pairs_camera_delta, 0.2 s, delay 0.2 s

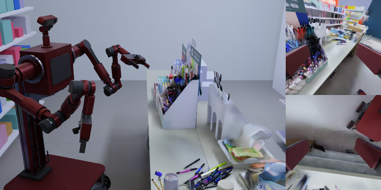R -285 236 1478, -20 94 29, -18 -33 93, 92. L -2 -194 2133, 62 52 -59, -73 10 -68, 92. Base. Camera 958, 0 -94 -34

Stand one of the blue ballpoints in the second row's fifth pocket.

R: position x=+0 y=+0 z=+0 rotation rx=+0.0 ry=+0.0 rz=+0.1 grip=+1 | L: position x=-41 y=-64 z=-24 rotation rx=+2.9 ry=+8.9 rz=-4.9 | base forward=+0 left=+0 turn_left=+0.0
